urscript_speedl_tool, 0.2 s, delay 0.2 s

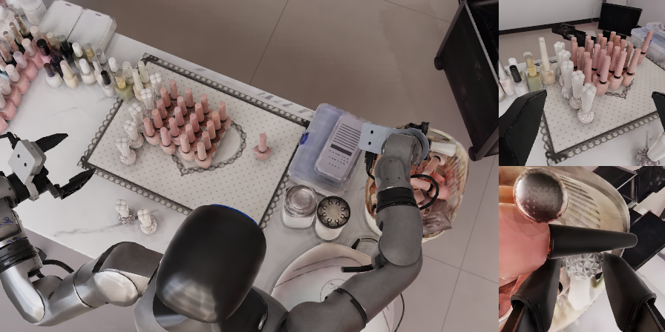R 311 1233 532, 34 84 43, 17 -50 85, 31. L -300 1160 479, 75 23 62, 64 -4 -77, 82. Camera 1320, 0 93 37, 100 0 0

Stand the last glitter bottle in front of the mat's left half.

speedl(in_tool([-0.014, 0.017, -0.025, 0.00, 0.00, 0.00]), a=5) # right
rq_move(255) # right
speedl(in_tool([0.000, 0.000, 0.000, 0.00, 0.00, 0.00]), a=5) # left
rq_move(0) # left
